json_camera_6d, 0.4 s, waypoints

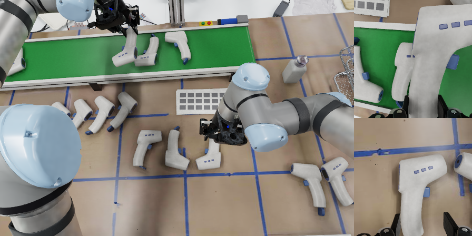R 128 69 771, -13 52 84, -99 -11 -9, 59. L -165 -306 814, 26 30 92, -95 22 20, 38. Camera 815, -5 -40 -91
{"right": {"position": [0.128, 0.069, 0.771], "rotation": [-0.050, 0.846, -0.531, -0.990, -0.113, -0.086], "gripper": 0.059}, "left": {"position": [-0.165, -0.306, 0.814], "rotation": [0.142, 0.926, -0.349, -0.954, 0.223, 0.202], "gripper": 0.038}}

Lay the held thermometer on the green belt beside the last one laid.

{"right": {"position": [0.133, 0.085, 0.789], "rotation": [-0.164, 0.905, -0.392, -0.985, -0.130, 0.113], "gripper": 0.058}, "left": {"position": [-0.199, -0.320, 0.911], "rotation": [-0.003, 0.895, -0.445, -0.998, 0.027, 0.061], "gripper": 0.000}}
